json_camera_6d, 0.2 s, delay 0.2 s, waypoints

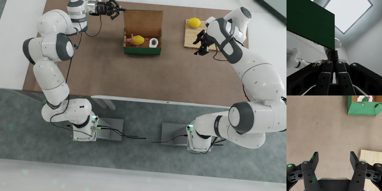R 318 -287 1089, -41 24 88, -1 -97 26, 68. L -122 -530 1097, 98 12 -13, 3 -84 -55, 3. Camera 1182, 1 -26 -97
{"right": {"position": [0.318, -0.287, 1.089], "rotation": [-0.914, -0.096, -0.394, -0.009, -0.967, 0.256], "gripper": 0.068}, "left": {"position": [-0.122, -0.530, 1.097], "rotation": [0.178, -0.532, 0.828, 0.029, -0.838, -0.545], "gripper": 0.003}}

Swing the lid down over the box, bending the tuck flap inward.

{"right": {"position": [0.317, -0.286, 1.089], "rotation": [-0.915, -0.099, -0.391, -0.006, -0.966, 0.258], "gripper": 0.068}, "left": {"position": [-0.128, -0.482, 1.092], "rotation": [0.195, -0.805, 0.561, 0.020, -0.569, -0.822], "gripper": 0.000}}
